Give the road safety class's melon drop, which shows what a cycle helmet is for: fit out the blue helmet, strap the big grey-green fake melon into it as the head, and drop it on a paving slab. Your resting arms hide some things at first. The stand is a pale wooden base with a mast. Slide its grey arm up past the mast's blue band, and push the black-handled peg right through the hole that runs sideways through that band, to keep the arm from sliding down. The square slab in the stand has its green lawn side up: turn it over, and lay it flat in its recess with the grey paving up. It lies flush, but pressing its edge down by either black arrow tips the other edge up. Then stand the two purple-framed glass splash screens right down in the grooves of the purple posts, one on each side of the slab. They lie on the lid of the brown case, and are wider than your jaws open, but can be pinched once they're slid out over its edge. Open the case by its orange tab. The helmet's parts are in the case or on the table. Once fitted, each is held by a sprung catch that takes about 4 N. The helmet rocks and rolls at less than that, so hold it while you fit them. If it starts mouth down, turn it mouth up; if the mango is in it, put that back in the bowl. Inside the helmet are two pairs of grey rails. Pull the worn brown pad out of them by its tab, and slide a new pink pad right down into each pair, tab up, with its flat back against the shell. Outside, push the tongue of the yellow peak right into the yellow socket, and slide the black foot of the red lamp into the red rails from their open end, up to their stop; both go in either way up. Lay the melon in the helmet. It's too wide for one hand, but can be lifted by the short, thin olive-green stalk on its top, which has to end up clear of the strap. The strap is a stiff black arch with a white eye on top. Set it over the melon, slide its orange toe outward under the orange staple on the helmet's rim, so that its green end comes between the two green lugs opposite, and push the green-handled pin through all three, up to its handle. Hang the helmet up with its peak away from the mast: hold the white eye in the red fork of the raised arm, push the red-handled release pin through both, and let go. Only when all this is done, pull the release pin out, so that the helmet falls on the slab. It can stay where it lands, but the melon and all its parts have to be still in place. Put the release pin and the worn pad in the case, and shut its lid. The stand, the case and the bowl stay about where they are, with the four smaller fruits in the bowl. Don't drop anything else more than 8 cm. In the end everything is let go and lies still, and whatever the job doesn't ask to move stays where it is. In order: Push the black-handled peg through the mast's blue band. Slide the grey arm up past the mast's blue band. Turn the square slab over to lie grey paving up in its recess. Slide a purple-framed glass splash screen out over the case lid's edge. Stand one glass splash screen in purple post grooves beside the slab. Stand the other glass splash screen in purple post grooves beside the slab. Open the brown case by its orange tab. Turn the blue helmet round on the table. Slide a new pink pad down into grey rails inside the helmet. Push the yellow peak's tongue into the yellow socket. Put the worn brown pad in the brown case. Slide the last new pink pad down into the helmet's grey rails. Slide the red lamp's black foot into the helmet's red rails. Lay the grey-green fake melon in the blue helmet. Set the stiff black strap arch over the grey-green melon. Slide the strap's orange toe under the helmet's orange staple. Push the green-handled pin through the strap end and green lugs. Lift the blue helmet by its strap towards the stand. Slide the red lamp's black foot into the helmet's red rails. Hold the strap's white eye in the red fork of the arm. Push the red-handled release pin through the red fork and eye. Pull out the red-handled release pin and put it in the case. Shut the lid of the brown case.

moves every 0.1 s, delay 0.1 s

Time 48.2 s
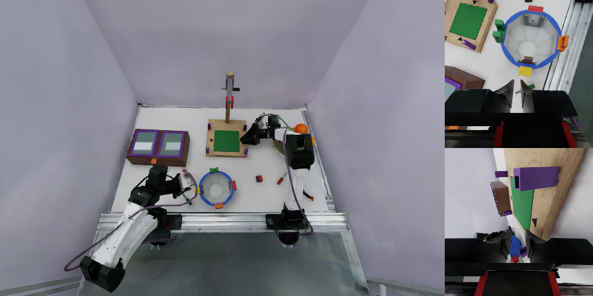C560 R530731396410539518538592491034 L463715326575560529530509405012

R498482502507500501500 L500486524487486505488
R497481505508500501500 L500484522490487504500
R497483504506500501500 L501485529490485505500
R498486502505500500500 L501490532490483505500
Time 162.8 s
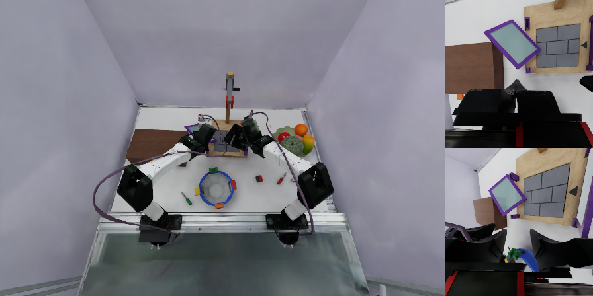C560 R508704381453564560578562495060 L473709379496569572599515491000

L512477520513499493500
L511478519512499493500
L509480516511499494500
L507482513509499495500
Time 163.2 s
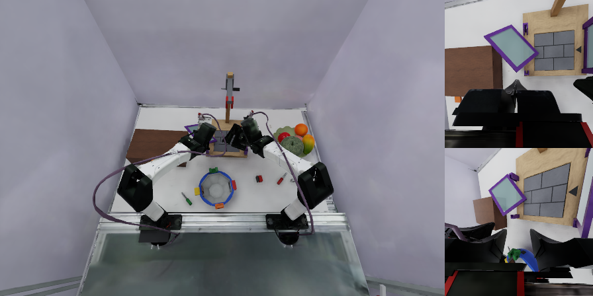C560 R508704381453564560578562495060 L475708381498566575599512492000

L505485510507500496500
L504488507505500497500
L502491504503500498500
L501493502
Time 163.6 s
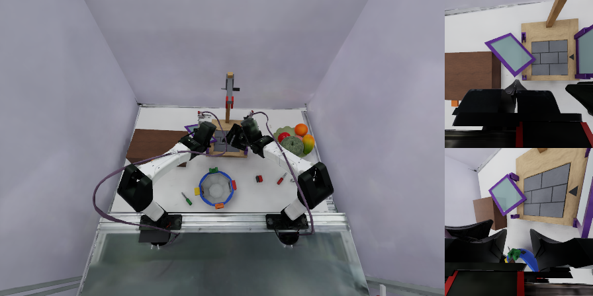C560 R508704381453564560578562495060 L476706384499562578599509494000

L500495501
L500496500
L500496500
L500496500
L500498500
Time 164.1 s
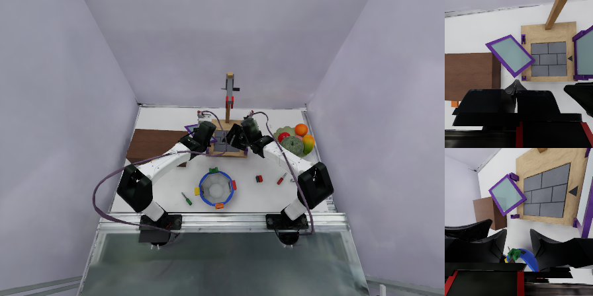C560 R508704381453564560578562495060 L476704384500561579599509494000

hold
L499502499
L499502499
L499502499
L499502499
L499502499
L499502499
L499502499
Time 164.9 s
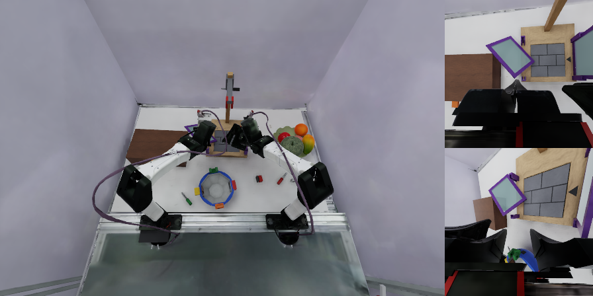C560 R508704381453564560578562495060 L477704384500561580599508494000

hold
hold
hold
L499498499502497493534
L499495498505494487534
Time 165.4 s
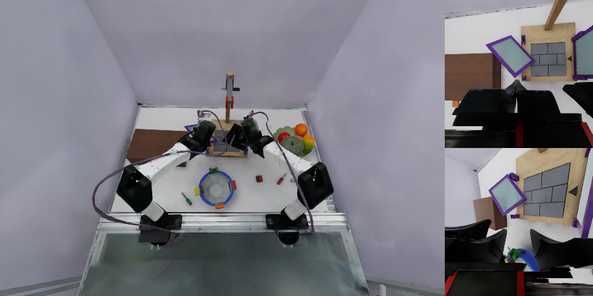C560 R508704381453564560578562495060 L476704384500561579599509494002

L498493497507492480529
L499493496508490475500
L501495497508489473500
L501496500508489471500
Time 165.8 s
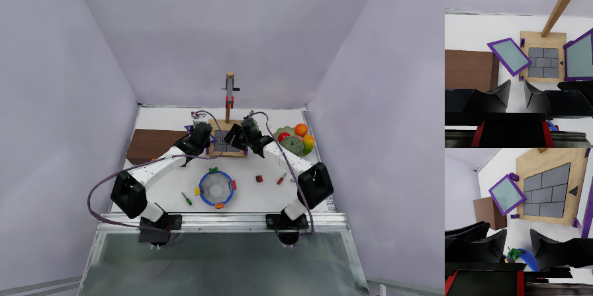C560 R508704381453564560578562495060 L476700382503556583600496499034

L501497501508488471500
L500497500508489471500
L501496500508488470500
L501497500508488470500
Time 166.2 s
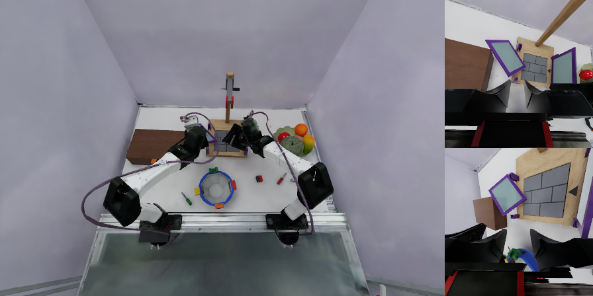C560 R508704381453564560578562495060 L475698381506548588595470510034

L501500499508488470500
L500503499508488471500
L499507497508487471500
L498508496508485471500
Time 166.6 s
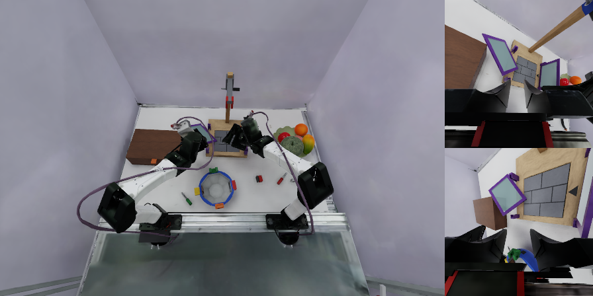C560 R508704381453564560578562495060 L476698379508541591584448516034

L498514493507484471500
L498519492506483471500
L500529489505484472500
L500536488504483472500
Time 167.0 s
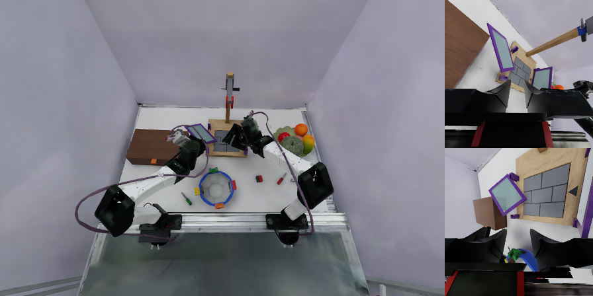C560 R508704381453564560578562495060 L475703377504537593569432524034

L498541494504484474500
L497542501503485477500
L497533505503488483500
L497523511503492487500
